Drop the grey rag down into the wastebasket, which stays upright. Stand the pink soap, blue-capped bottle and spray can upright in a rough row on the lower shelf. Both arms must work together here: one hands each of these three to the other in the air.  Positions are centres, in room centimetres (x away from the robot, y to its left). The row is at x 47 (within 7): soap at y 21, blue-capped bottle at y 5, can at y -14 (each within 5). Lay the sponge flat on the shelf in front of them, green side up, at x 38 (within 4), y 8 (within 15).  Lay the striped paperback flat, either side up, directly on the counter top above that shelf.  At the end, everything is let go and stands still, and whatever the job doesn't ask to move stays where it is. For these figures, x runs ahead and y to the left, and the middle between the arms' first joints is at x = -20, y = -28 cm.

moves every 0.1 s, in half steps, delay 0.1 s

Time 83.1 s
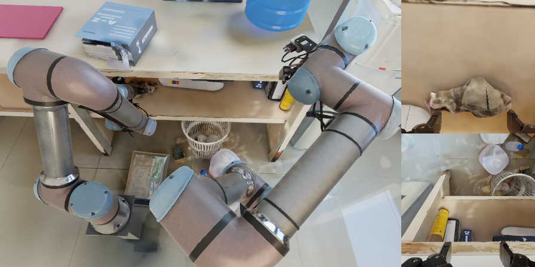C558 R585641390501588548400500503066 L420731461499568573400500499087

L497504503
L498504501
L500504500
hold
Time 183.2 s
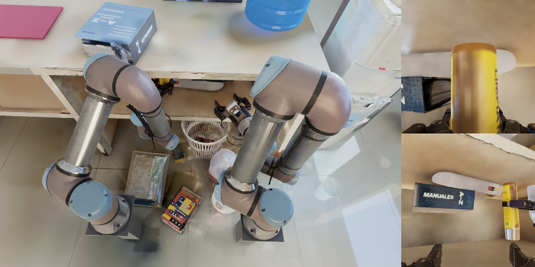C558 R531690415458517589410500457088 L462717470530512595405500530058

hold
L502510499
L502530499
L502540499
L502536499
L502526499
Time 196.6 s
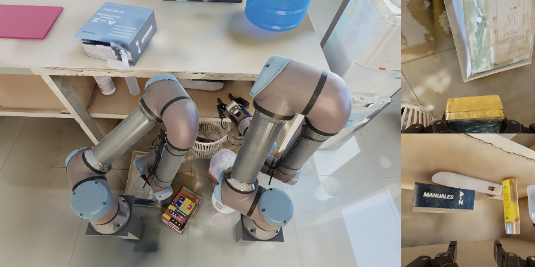C558 R531690415458517589410500457052 L461795401487587547407473524061

hold
hold
hold
L497494503499498498490
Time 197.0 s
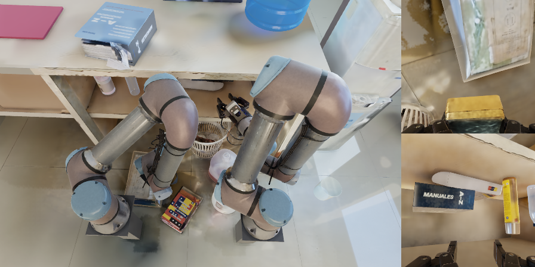C558 R531690415458517589410500457052 L460794401487587547407473526061

L488474509496492489490
L473442519492486478490
L454402530489480464490
L431360539488476451490
L411324542492474439490
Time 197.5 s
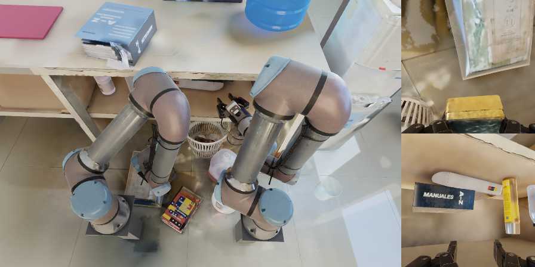C558 R531690415458517589410500457052 L459790402490589545405478523061

L390294537498474432490
L376278527506476430490
L402324517508482446490
L400326506513484450490
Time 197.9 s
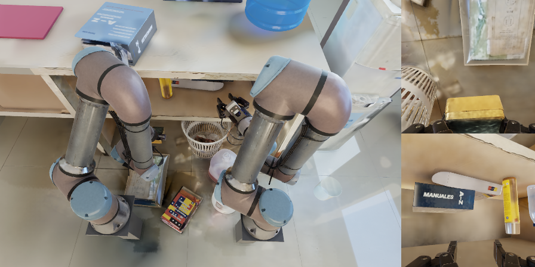C558 R531690415458517589410500457052 L446765408511590542401507512060

L404338495517488455490
L410348489519490461490
L425376488518492468490
L449414489514494480490
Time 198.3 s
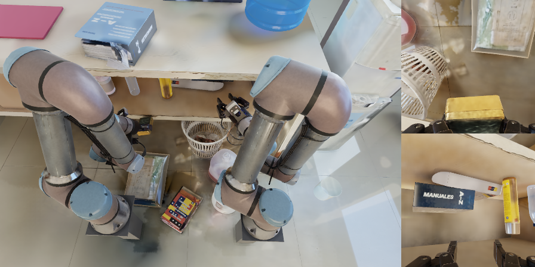C558 R531690415458517589410500457052 L435746408526584548404526507060

L469450492508496488490
L483474496504498494490
L491488499
L496494500
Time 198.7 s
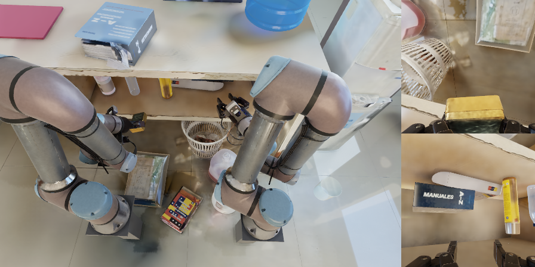C558 R531690415458517589410500457052 L430737406531580552405532507060

hold
hold
hold
L488504524502498506490
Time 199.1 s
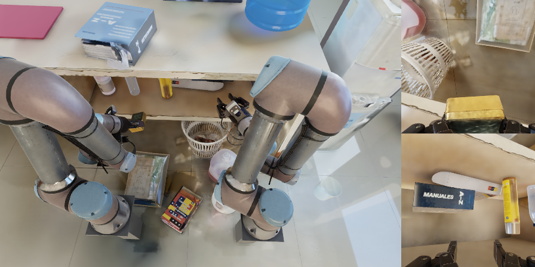C558 R531690415458517589410500457052 L429737406531580552406532507060

L453508580507496519490
L402510648511494536490
L349512702513492553490
L366508672511494545490
L347504673507494548490
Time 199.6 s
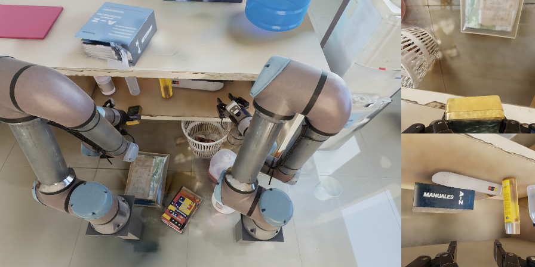C558 R531690415458517589410500457052 L420738421520580556402520506060

L365502636505494541490
L400500597502496529490
L433500561501496519490
L463500533500498511490
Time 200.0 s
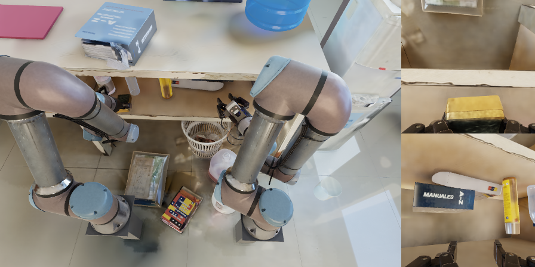C558 R531690415458517589410500457052 L404738438505581559400503504060

L482502515
L492502507
L497502503
hold
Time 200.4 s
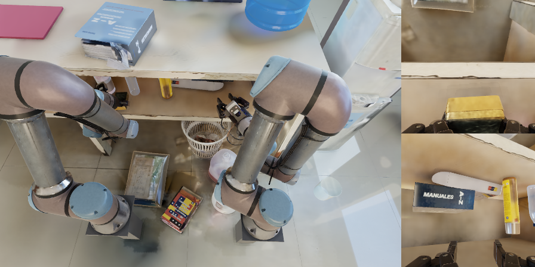C558 R531690415458517589410500457052 L401738441502581559400500503060

hold
hold
L502512499
L502534499
L502544499
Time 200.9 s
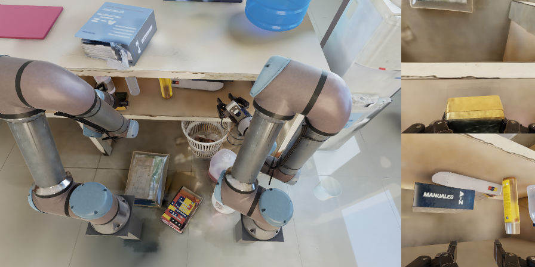C558 R531690415458517589410500457052 L400739441501581558400500503060

L502538499
L502528499
L502516499
L502508499
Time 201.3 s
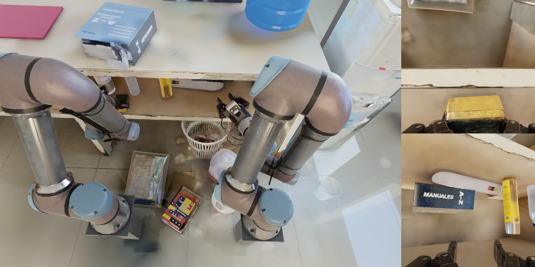C558 R531690415458517589410500457052 L400743441501581558400500503060

hold
hold
hold
L501498497502500499527
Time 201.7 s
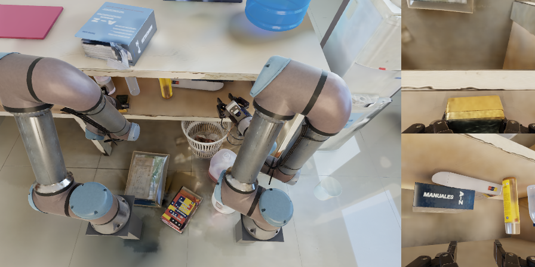C558 R531690415458517589410500457052 L400744441501581558400500503060

L501498497500500500527
L499498498500500500527
L500498500500500500527
L500498500500500500527
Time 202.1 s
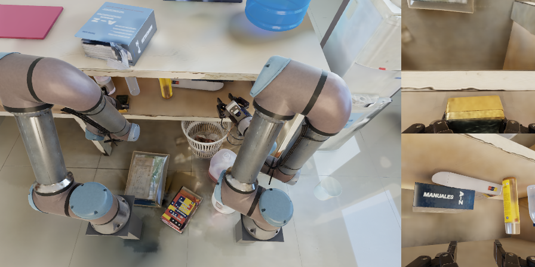C558 R531690415458517589410500457052 L401744441501581559400500503066

L500498500500500500515
hold
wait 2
L500476487
L499436458
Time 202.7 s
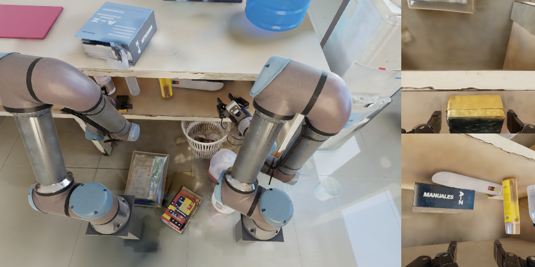C558 R531690415458517589410500457052 L401744441501581559400500503087

L497418441
L497428448
L498450460
L498474477
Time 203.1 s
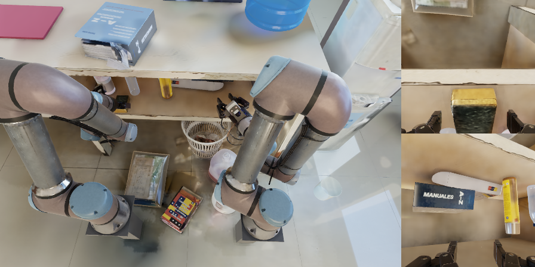C558 R531690415458517589410500457052 L401735436502581559400500503087

L500488487
L500496494
hold
hold
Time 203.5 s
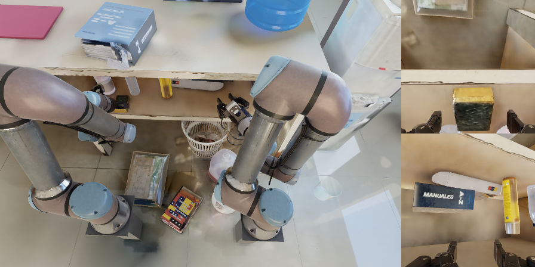C558 R531690415458517589410500457052 L400733434502581559400500503087

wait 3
R496506500498498501500
R481524501490496502500
R460552500481494505500
R431590498469490507500
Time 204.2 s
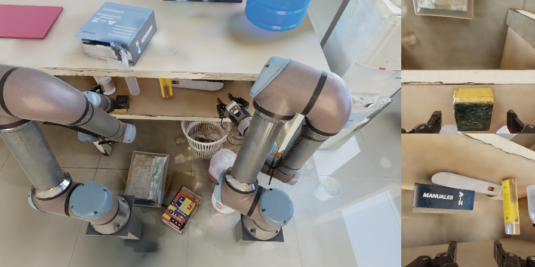C558 R531691415458518589410499457052 L400733433501581559400500503087

R401632492456486508500
R369674476443482507500
R339716451432476502500
R367678454444480499500
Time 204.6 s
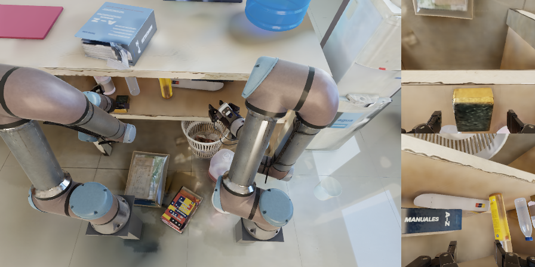C558 R520705414452531582412489453052 L400733433501581559400500503087

R352706423437476492500
R342734386431472481500
R375692400444478482500
R365726356436472473500
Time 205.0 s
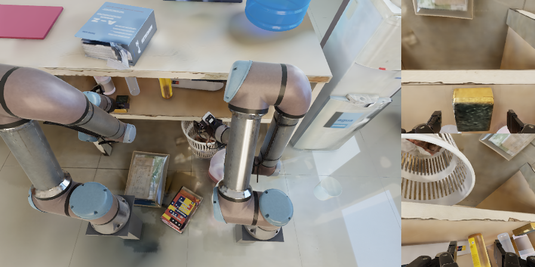C558 R502730406446552566417478449052 L400733433501581559400500503087

R403668385454478479500
R399704339447472466500
R428654371460478474500
R426692320453470460500
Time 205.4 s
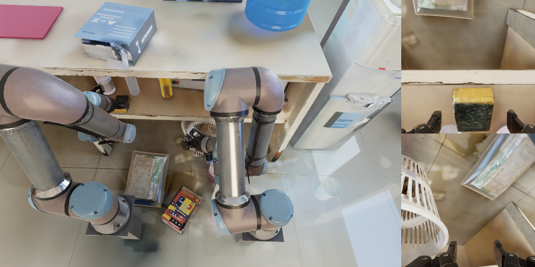C558 R488753390446570547420474446052 L400733433502581559400500503087

R449646359465476468500
R456682309458468456500
R472638350470476464500
R487668304465468451500
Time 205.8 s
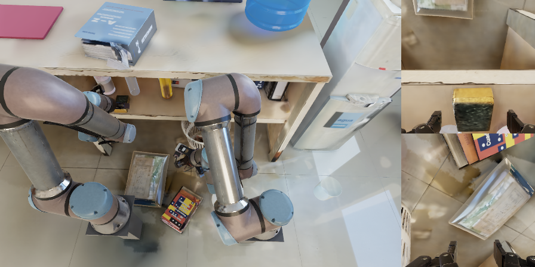C558 R481770374452582530422475442052 L400733433502581559400500503087

R511682272465460441500
R515648311471466451500
R540654293473460444500
R562646295478458440500
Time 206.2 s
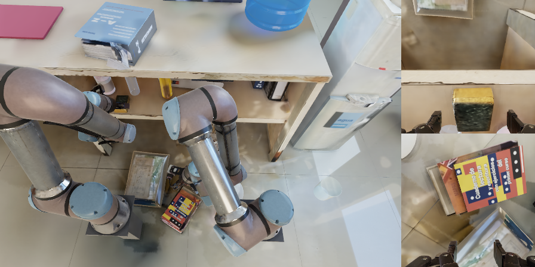C558 R480793348469595509427483434052 L400733433502581559400500503087

R556612340484466452500
R570606346486464452500
R577594362489466455500
R576582378493468458500
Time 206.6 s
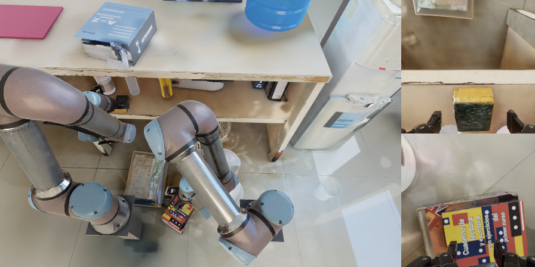C558 R487808326489599498435492424052 L400733433502581559400500503087

R565564405494474466500
R547542438497482475500
R529524464499490485500
R516512481499494492500
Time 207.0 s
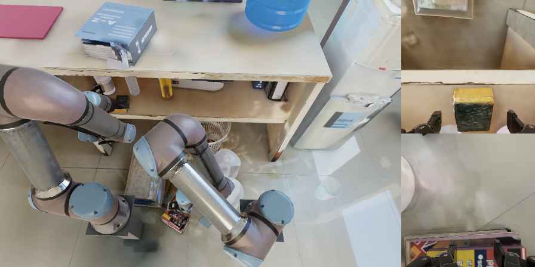C558 R494816314505600495444499417052 L400733433502581559400500503087

R509506490
R504504494
R503502497
hold
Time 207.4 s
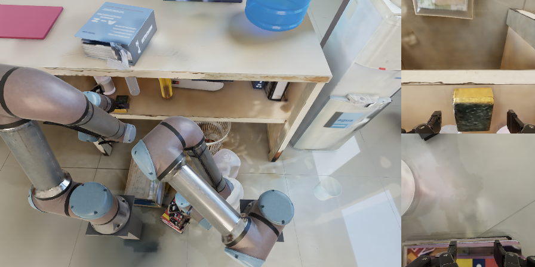C558 R496817313507600495445500417052 L400733433502581559400500503087

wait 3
R498516501
R498544501
R498560501
R498552501
R500538500
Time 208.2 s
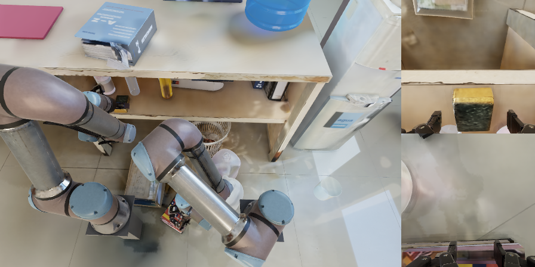C558 R496821312508600495445500416052 L400733433502581559400500503087

R500522500
R500510500
R498504501
hold
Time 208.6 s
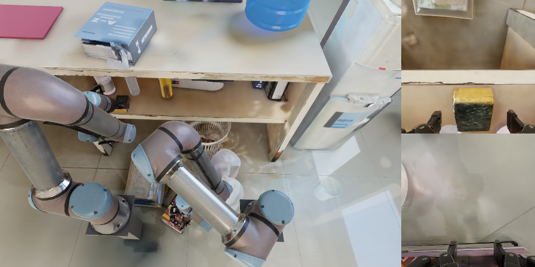C558 R496824312508600495445500416052 L400733433502581559400500503087

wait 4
R490500508
R480500514
R471500519
R464498524
R466498523
